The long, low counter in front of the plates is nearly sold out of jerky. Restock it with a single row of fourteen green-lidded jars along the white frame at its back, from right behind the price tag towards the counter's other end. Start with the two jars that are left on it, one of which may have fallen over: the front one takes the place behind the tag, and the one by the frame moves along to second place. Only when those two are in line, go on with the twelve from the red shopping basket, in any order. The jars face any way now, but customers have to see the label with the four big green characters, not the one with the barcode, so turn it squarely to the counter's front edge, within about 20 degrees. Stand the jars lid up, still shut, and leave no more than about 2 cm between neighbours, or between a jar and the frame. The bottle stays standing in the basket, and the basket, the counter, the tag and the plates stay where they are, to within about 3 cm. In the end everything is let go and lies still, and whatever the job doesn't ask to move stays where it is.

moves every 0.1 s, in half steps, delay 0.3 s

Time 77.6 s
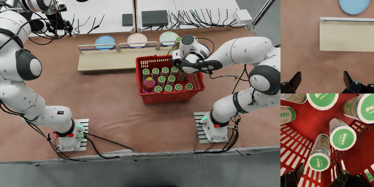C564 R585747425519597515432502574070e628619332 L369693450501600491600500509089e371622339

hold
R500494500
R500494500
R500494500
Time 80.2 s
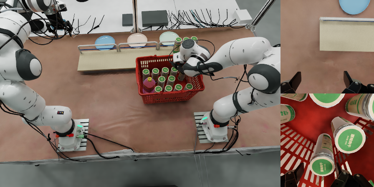C564 R588751424520596517433501574070e628619333 L369693450501600491600500509089e371622339

R491534508
R493530507
R491524506499500504460
R491520506500500503460
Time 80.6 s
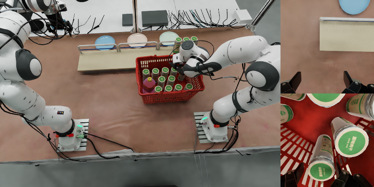C564 R587754425520596517433501574070e627619335 L369693450501600491600500509089e371622339

R493518507500500503460
R494518506500502503460
R494518506497502503460
R493518504497500503460
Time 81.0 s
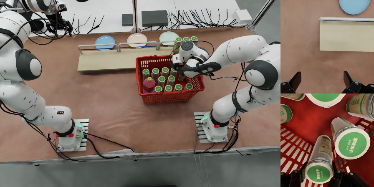C564 R587755425520596517433501574054e626619337 L369693450501600491600500509089e371622339

R494518503
R493518501
R493518501
R493518501
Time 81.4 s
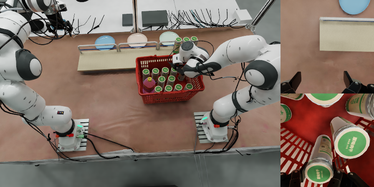C564 R587755425520596517433501574054e626619337 L369693450501600491600500509089e371622339

R493518501
R493518501
R493518501
R493518501
R493518501
R493518501
R493518501
R493518501
R493518501
R493518501
R493518501
R493518501
R493518501
R493502501
R493486501
R493452501
R493418501
R494372500
R494332497
R493356490
R493350484
R493350479497496506490
R493336479494496506490
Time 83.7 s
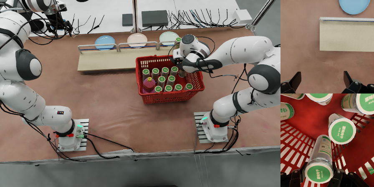C564 R587743428521596517434501576054e628619331 L369693450501600491600500509089e371622339

R489322480493496507490
R486316483493494507490
R480318486493494510490
R469328497491492508490
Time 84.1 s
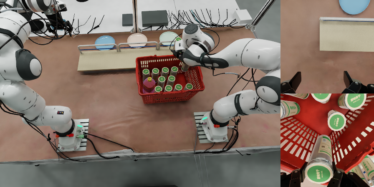C564 R588723428523596519435501576054e633620320 L369693450501600491600500509089e371622339

R459338507490492510490
R445366524490492510490
R433392538487492510490
R423434553486500508490
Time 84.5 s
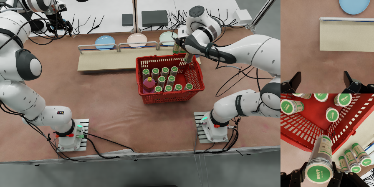C564 R588698430524595520436500577054e635620315 L369693450501600491600500509089e371622339

R418464565484508507490
R423482556486512506490
R423496559487524504490
R426502562489534503490
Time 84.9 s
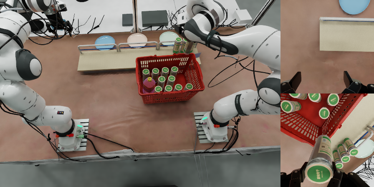C564 R582683436522595521437498577054e633620321 L369693450501600491600500509089e371622339

R443496545492528503490
R446502551493532501490
R450506555494536500490
R459502544494530500490
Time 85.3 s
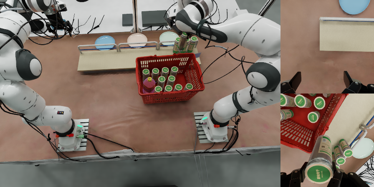C564 R573685446522596515447499585054e626619337 L369693450501600491600500509089e371622339

R455510548494534500490
R450518552494538500490
R457512539494530500490
R453520544494532500490
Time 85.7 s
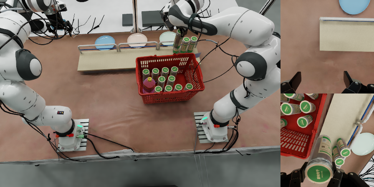C564 R568689453524597510462500592054e621622349 L369693450501600491600500509089e371622339

R450526546496536499490
R456518535496530499490
R455526539496534499490
R455534542496536499490
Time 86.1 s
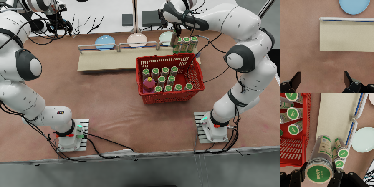C564 R564695461525597505479500598054e616626361 L369693450501600491600500509089e371622339

R460524534496530499490
R463532537496532499490
R464538538496536499490
R469526528496530499490
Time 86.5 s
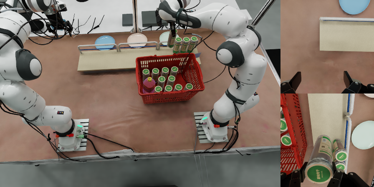C564 R560702467525597500499501600054e611633371 L369693450501600491600500509089e371622339

R472536528496532499490
R476546527494536500490
R476532515496530501490
R483540511494532503490
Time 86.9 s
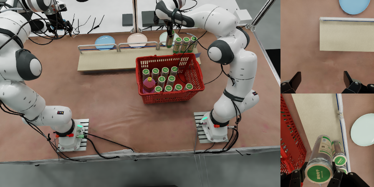C564 R558711475525597494520501598054e606643382 L369693450501600491600500509089e371622339

R487546507494536503490
R486534500494532506490
R489542503494534506490
R489544506496536507490
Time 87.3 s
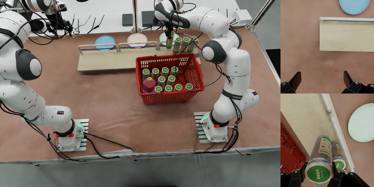C564 R559721481526596490538499592054e604651388 L369693450501600491600500509089e371622339

R486538506496532507490
R484534507496524510490
R482528504496518510490
R479520501496514510490
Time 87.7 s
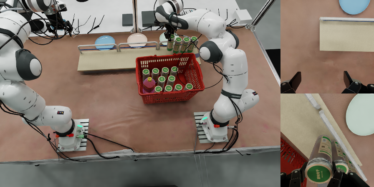C564 R562731483525596485555498583054e603655392 L369693450501600491600500509089e371622339

R477512500497512508490
R476506498497510508490
R473496496497506508490
R475494494496502507490
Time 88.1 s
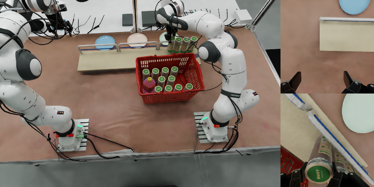C564 R564738485523596483563499577054e604659395 L369693450501600491600500509089e371622339

R475494494494500508490
R475496494494500508490
R476498496494500508490
R476500496496500507490
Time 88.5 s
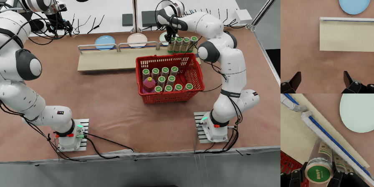C564 R565741487522596482567498574054e604660396 L369693450501600491600500509089e371622339

R476498493496500507490
R475498491496498507490
R475498491496498507490
R475498491496498507490
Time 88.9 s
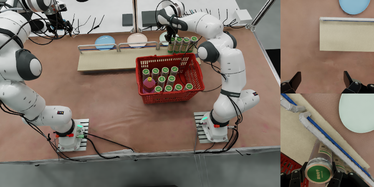C564 R565742487522596482567499574054e604661396 L369693450501600491600500509089e371622339

R475498491496498507490
R475498491496498507490
R475498491496498507490
R477498491497496506490
R483498494
R490498496
hold
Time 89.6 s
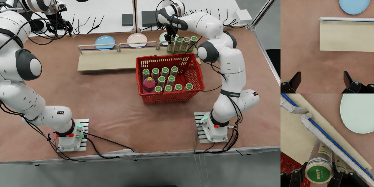C564 R564742487520596481568501573054e604661396 L369693450501600491600500509089e371622339

R504496499
R506496500
R506496500
R506496500
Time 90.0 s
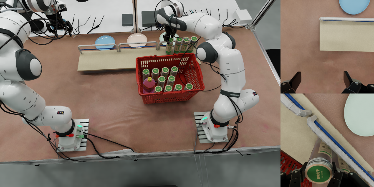C564 R561742486518596481567502574054e603662396 L369693450501600491600500509089e371622339

R506496500
R506496500
R506496500
R506496500
R504496499
R503496500
hold
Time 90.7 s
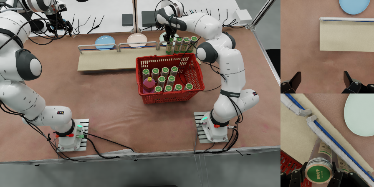C564 R562742486518596481567502575054e603662396 L369693450501600491600500509089e371622339

hold
hold
hold
hold
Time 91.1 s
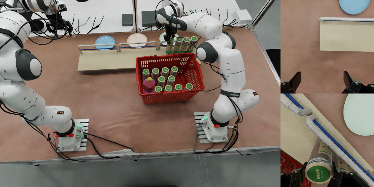C564 R562742487519596480567502574054e603662396 L369693450501600491600500509089e371622339

hold
R499500499500500500514
R499500499500500500510
R499500499500500500510
R499500499500500500506
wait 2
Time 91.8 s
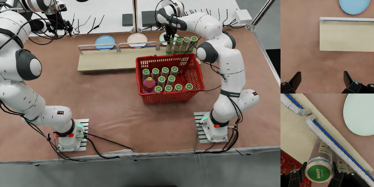C564 R562742487518596480567502574061e603662396 L369693450501600491600500509089e371622339

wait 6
R501478499
R501454499
R503426489
R501404482
R503400449504498501513
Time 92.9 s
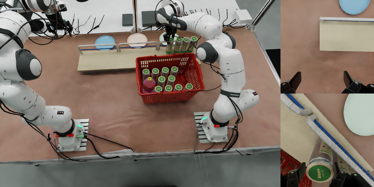C564 R562741486518596480567503574064e603662396 L369693450501600491600500509089e371622339

R505402419506498503513
R508424397504498504513
R513446383
R518464378504502504500
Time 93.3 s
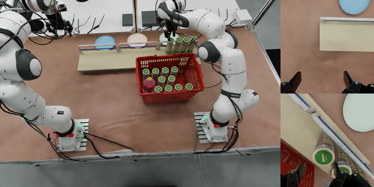C564 R562729484518596481566502575069e604657393 L369693450501600491600500509089e371622339

R517484401503504503500
R517494404504506504500
R515498404504506504500
R513498397504506507500
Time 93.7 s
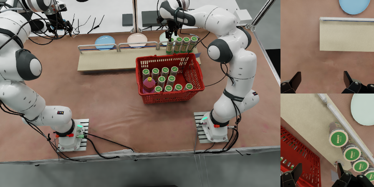C564 R562719470518597483563502577077e609641381 L369693450501600491600500509089e371622339

R512496415506506506500
R513496411506506506500
R512498407506506506500
R510500400504506507500
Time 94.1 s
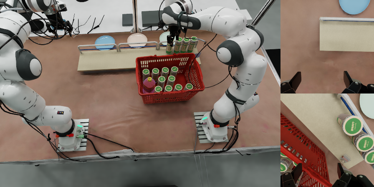C564 R563719458518597483562502578077e613632371 L369693450501600491600500509089e371622339

R509502418506508506500
R510502417507508507500
R509504412507508507500
R510508402507506507500
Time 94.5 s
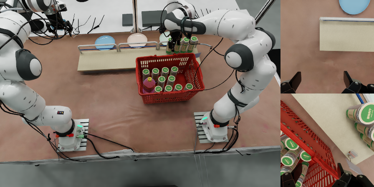C564 R564718445517597484562502579077e617626360 L369693450501600491600500509089e371622339

R509506418507506507500
R509508415507506507500
R507510411507506507500
R506514404508506509500
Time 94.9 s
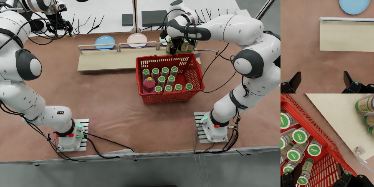C564 R566719433516598485561502579077e621622350 L369693450501600491600500509089e371622339

R505512419507506507500
R505514417508506509500
R506518415508508509500
R505522408508508509500
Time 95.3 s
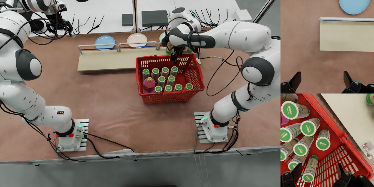C564 R567722421515598486560502580077e624620340 L369693450501600491600500509089e371622339

R505518425507506507500
R505522425508506509500
R503526424508506509500
R503534415508506509500
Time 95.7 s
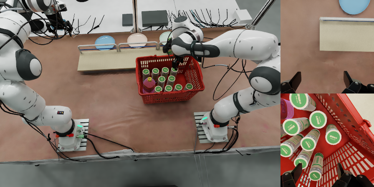C564 R568725409514598487560502580077e628619331 L369693450501600491600500509089e371622339

R503528429508506509500
R503534432508506509500
R502540436507506510500
R500544438507506510500
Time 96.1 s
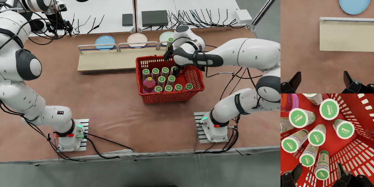C564 R568730400514598488559501581077e631619324 L369693450501600491600500509089e371622339

R500542443507506510500
R499538459506508509500
R497532472506508509500
R494526483506508509500
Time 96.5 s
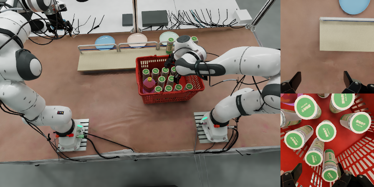C564 R569736390513599490559501581077e634620318 L369693450501600491600500509089e371622339

R493522487504508507500
R490516490504508507500
R489514489504508507500
R487514490503506506500
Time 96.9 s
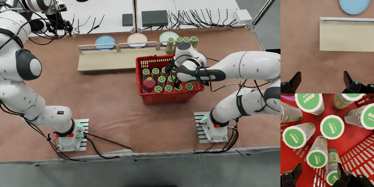C564 R571744385512599491558500581077e635620316 L369693450501600491600500509089e371622339

R487516490503506506500
R486514491503506506500
R484510493501508507500
R483506494501508507500
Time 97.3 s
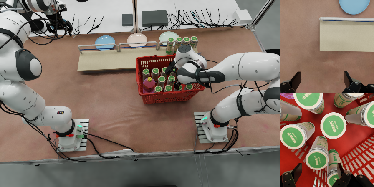C564 R571746384512599492558500581077e635620316 L369693450501600491600500509089e371622339

R483504497501508507500
R483502497501508507500
R483502497500508506500
R484502496500506506500
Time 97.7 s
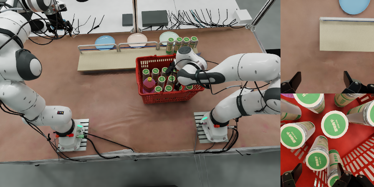C564 R571748384511599492558499581077e635620316 L369693450501600491600500509089e371622339

R486500497501506504500
R492500497
R497500500
hold
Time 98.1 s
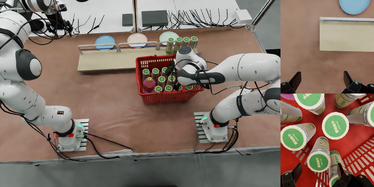C564 R570748383510599493560500580077e635620316 L369693450501600491600500509089e371622339

hold
hold
hold
hold
